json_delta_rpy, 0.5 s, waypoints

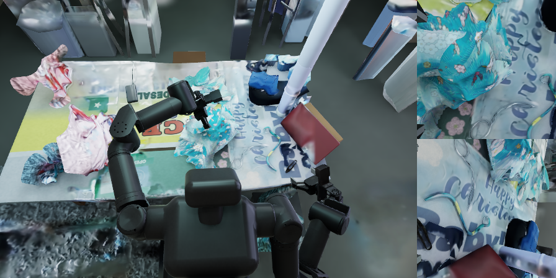R 254 -431 193, 76 31 -57, 38 -92 1, 107. L 532 -7 228, 9 -37 -92, -97 -23 0, 107. Camera -128 23 1241, 48 -3 -88, -2 -100 2

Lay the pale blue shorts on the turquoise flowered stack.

{"done": true}
